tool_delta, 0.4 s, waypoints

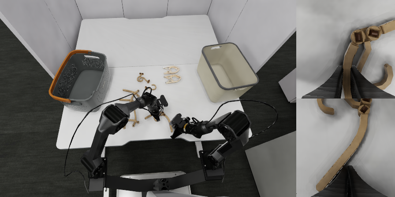R 161 980 336, -42 83 37, 67 1 74, 0. L 47 980 427, 17 98 6, 35 0 -94, 10. Camera 993, 0 88 48, 100 0 0

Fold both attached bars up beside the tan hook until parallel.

R525489518496496505500 L515493494509502461490
